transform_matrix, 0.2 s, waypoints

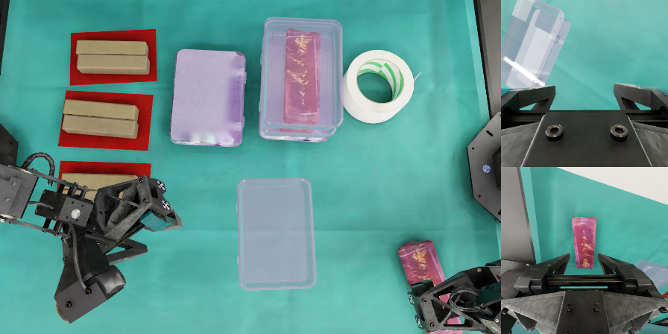R -184 -289 57, 0 0 -100, -25 97 0, 64. L -108 123 90, -17 -55 -82, -47 78 -42, 64. Camera -134 10 680, 21 -3 -98, 0 -100 3
right matrix: -0.969 -0.249 -0.001 -0.184 -0.249 0.969 -0.003 -0.289 0.002 -0.003 -1.000 0.057; gripper: 0.064
left matrix: -0.866 -0.468 -0.174 -0.108 -0.310 0.777 -0.548 0.123 0.392 -0.421 -0.818 0.090; gripper: 0.064

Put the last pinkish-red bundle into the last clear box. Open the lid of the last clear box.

right matrix: -0.968 -0.252 0.001 -0.184 -0.252 0.968 -0.003 -0.289 0.000 -0.003 -1.000 0.053; gripper: 0.065
left matrix: -0.941 -0.244 -0.236 -0.129 -0.018 0.731 -0.683 0.093 0.339 -0.638 -0.692 0.088; gripper: 0.065
